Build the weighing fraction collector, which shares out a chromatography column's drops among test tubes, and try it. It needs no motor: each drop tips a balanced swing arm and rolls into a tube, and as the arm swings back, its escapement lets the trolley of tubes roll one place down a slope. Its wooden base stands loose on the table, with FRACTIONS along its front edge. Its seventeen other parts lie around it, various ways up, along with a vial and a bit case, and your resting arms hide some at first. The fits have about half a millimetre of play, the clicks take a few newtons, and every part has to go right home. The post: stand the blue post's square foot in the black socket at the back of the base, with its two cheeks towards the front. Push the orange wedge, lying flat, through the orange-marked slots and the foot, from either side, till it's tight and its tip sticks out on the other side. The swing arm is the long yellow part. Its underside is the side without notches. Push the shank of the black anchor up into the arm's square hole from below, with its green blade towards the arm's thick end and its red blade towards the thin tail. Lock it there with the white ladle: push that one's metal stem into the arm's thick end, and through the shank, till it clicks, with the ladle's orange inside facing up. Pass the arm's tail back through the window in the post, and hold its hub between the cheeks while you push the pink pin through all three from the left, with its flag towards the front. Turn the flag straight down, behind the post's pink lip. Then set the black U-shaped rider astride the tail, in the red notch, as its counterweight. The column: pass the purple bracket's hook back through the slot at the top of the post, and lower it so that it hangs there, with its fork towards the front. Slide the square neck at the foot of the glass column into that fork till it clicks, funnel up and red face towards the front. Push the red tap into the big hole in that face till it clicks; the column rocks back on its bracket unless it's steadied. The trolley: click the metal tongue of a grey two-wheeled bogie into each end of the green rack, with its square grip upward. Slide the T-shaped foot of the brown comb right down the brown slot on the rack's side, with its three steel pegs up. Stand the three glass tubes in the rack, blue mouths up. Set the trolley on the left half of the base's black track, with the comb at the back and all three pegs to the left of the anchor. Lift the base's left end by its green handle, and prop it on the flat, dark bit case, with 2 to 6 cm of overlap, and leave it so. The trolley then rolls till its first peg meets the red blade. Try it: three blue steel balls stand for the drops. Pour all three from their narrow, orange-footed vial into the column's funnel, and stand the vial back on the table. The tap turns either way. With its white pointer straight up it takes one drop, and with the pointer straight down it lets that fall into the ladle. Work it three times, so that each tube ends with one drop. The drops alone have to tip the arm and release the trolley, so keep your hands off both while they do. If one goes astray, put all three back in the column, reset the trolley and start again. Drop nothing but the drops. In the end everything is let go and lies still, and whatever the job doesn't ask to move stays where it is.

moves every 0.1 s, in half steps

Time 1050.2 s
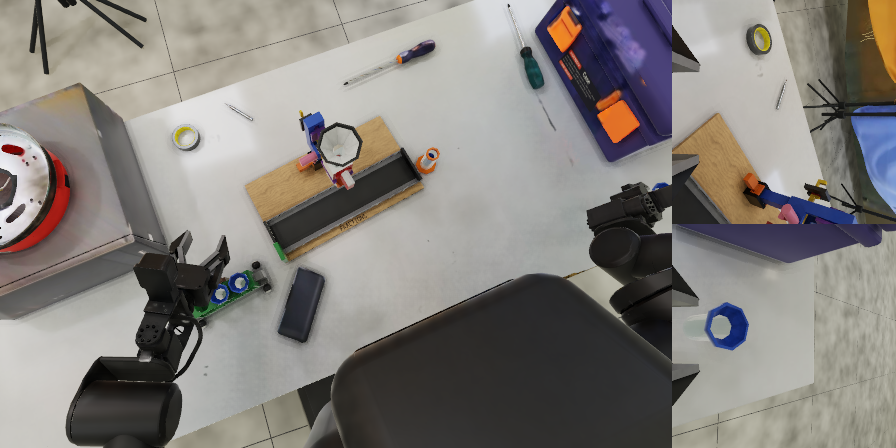C579 R675711306577558527533499406043e646611261 L441682281511553584599500487060e439632152

R474506512505516493500
R479506509502514494500
R482502508502514494500
R482506508504512495500
R485504507502510494500
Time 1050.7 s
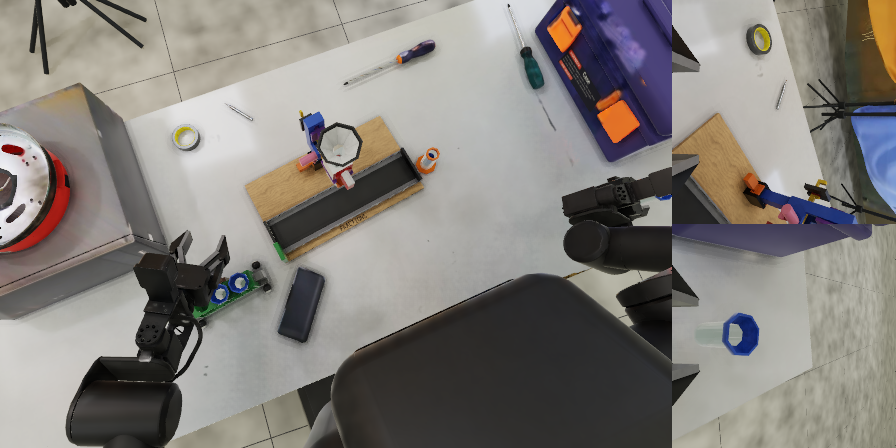C579 R670711307583552517521499402043e642620262 L441682281511553584599500487060e439632152

R488504504501508496500
R489504507503508497500
R488504504501510496500
R488504504501506498500
R492502504
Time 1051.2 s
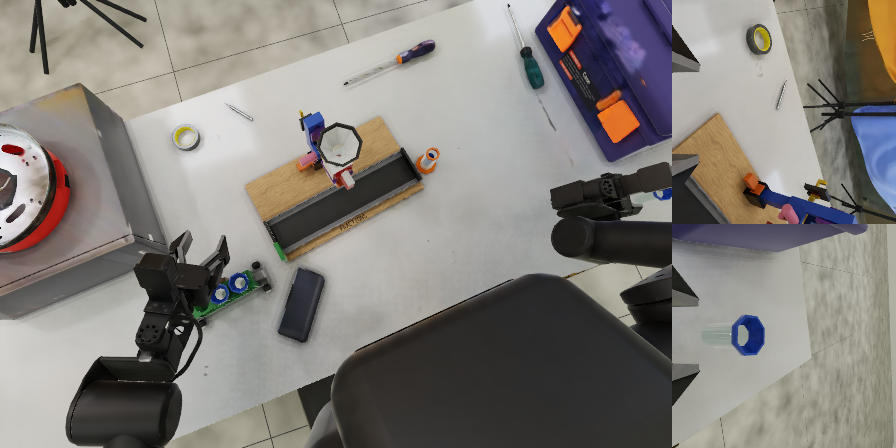C579 R668712308586550512514500401043e639624263 L441682281511553584599500487060e439632152

hold
hold
hold
hold
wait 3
R514508503
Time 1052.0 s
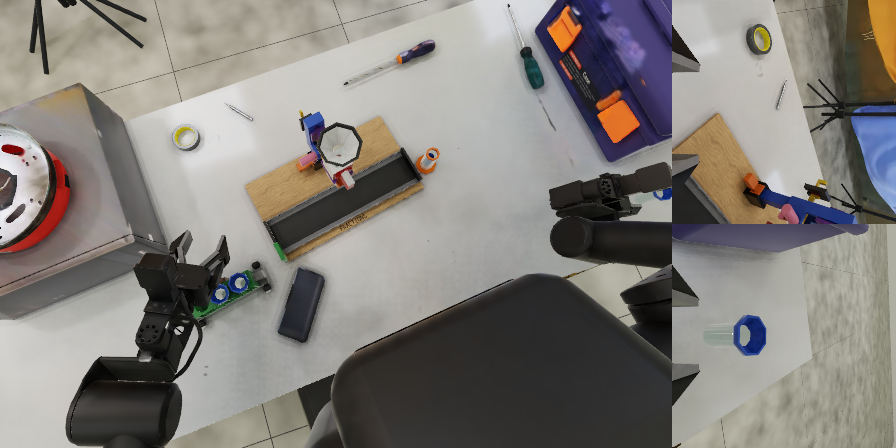C579 R668712308586550513515500401043e638625263 L441682281511553584599500487060e439632152

R526514505500502500500
R539522504
R545528504500504500500
R546524502
R540518502
